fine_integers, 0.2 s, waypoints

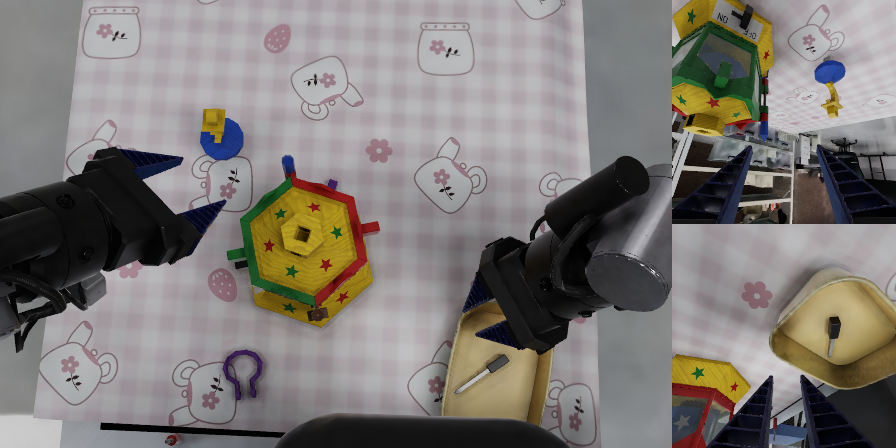R 246 -145 83, -14 30 -94, -88 -48 -2, 29. L 367 167 197, 43 -49 -75, 69 72 -8, 66. Camera 162 15 968, 21 1 -98, 3 -100 0
24590,-14520,8291,-25150,14836,4126,2910,36693,16712,19730,8874,23081,-4306,6612

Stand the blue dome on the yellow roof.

24600,-14528,8309,-25148,14818,4119,3048,39859,18020,18707,7948,23915,-3099,7282
